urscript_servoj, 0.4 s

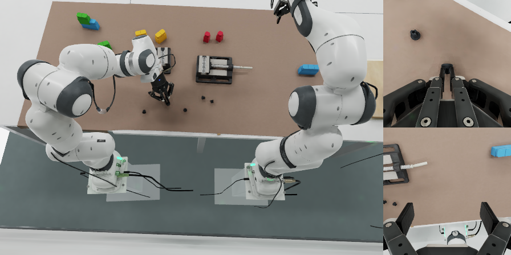R joints 0 -2 -1 -92 -1 86 7, 527 -405 353, -8 -1 -100, -12 -99 2, 88. L joints 2 5 -36 -138 -32 120 137, 300 109 26, -49 -29 -82, -55 84 3, 11. Camera -206 -27 1177, 31 0 -95, 4 -100 1
servoj([-0.0017, -0.0297, -0.0111, -1.6107, -0.0124, 1.5089, 0.1204]) # right
rq_move(0) # right
servoj([0.0368, 0.0819, -0.6346, -2.4057, -0.5514, 2.0900, 2.3879]) # left
rq_move(223) # left

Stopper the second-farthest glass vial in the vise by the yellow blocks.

servoj([0.0463, 0.0823, -0.6323, -2.4335, -0.5982, 2.1181, 2.4391]) # left
rq_move(255) # left
